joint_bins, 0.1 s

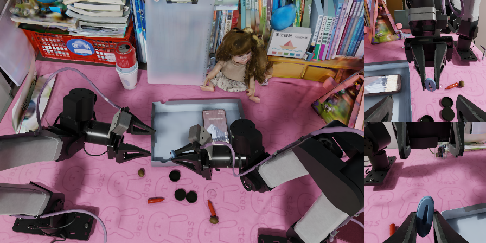R joints 42 92 21 55 -48 -9, 174 12 131, -1 98 -20, 100 0 -6, 16. L joints -17 68 19 21 70 26, 183 87 173, 0 -99 -16, -100 -1 2, 60. Camera -213 -49 834, 58 7 -81, 12 -99 0

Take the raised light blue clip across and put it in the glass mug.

128 128 128 127 128 127 1 128 127 128 126 128 129 171
